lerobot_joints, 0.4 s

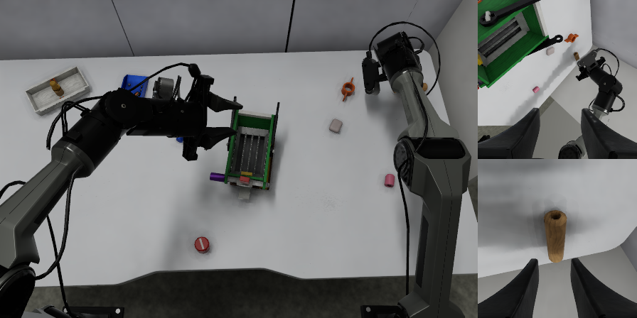R joints -1 145 -128 -36 65 -79, 558 -416 60, 21 -49 -85, 98 4 22, 30. L joints -22 94 -73 -54 44 -43, 348 20 256, 33 -76 -56, 66 -24 71, 42. Camera 9 2 853, 40 0 -92, -1 -100 -1
{"right_j1.pos": -1.4, "right_j2.pos": 145.5, "right_j3.pos": -128.3, "right_j4.pos": -36.3, "right_j5.pos": 65.4, "right_j6.pos": -78.9, "right_grip.pos": 30, "left_j1.pos": -22.2, "left_j2.pos": 94.0, "left_j3.pos": -73.4, "left_j4.pos": -54.0, "left_j5.pos": 44.3, "left_j6.pos": -42.8, "left_grip.pos": 42}

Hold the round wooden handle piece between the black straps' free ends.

{"right_j1.pos": -2.9, "right_j2.pos": 148.4, "right_j3.pos": -129.6, "right_j4.pos": -36.6, "right_j5.pos": 62.5, "right_j6.pos": -79.2, "right_grip.pos": 30, "left_j1.pos": -22.2, "left_j2.pos": 94.0, "left_j3.pos": -73.4, "left_j4.pos": -54.0, "left_j5.pos": 44.3, "left_j6.pos": -42.8, "left_grip.pos": 41}
